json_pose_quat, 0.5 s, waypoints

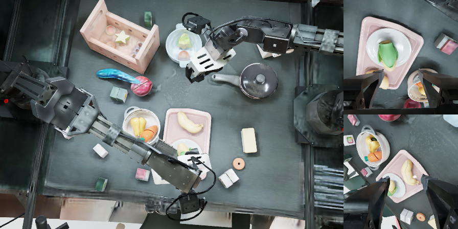R 40 -34 173, -25 43 -87, 57 -66 -49, 46. L -176 -4 92, 23 11 -97, -33 94 3, 61. Camera -229 14 939, 21 1 -98, 8 -100 1
{"right": {"position": [0.040, -0.034, 0.173], "rotation": [0.253, -0.910, -0.326, 0.046], "gripper": 0.046}, "left": {"position": [-0.176, -0.004, 0.092], "rotation": [0.125, -0.164, 0.978, 0.034], "gripper": 0.061}}

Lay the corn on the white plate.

{"right": {"position": [0.040, -0.033, 0.173], "rotation": [0.251, -0.910, -0.328, 0.047]}, "left": {"position": [-0.186, 0.030, 0.109], "rotation": [0.123, -0.168, 0.978, 0.027], "gripper": 0.063}}
